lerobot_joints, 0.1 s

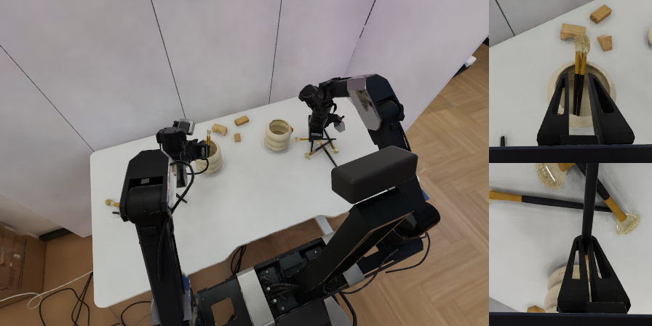R joints 6 145 -105 50 1 125, 427 -283 54, 1 1 -100, -88 47 -1, 7. L joints -15 127 -59 -38 -18 6, 491 146 159, 71 -51 -49, -56 -83 5, 21. Camera -44 193 802, 51 -21 -83, -37 -93 0
{"right_j1.pos": 6.4, "right_j2.pos": 144.9, "right_j3.pos": -105.3, "right_j4.pos": 50.1, "right_j5.pos": 0.6, "right_j6.pos": 124.7, "right_grip.pos": 7, "left_j1.pos": -14.9, "left_j2.pos": 127.3, "left_j3.pos": -59.1, "left_j4.pos": -38.2, "left_j5.pos": -18.4, "left_j6.pos": 6.2, "left_grip.pos": 21}

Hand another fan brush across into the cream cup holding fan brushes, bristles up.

{"right_j1.pos": 6.8, "right_j2.pos": 144.4, "right_j3.pos": -105.1, "right_j4.pos": 51.1, "right_j5.pos": 1.7, "right_j6.pos": 125.7, "right_grip.pos": 0, "left_j1.pos": -15.6, "left_j2.pos": 127.0, "left_j3.pos": -58.5, "left_j4.pos": -38.6, "left_j5.pos": -18.8, "left_j6.pos": 4.1, "left_grip.pos": 37}
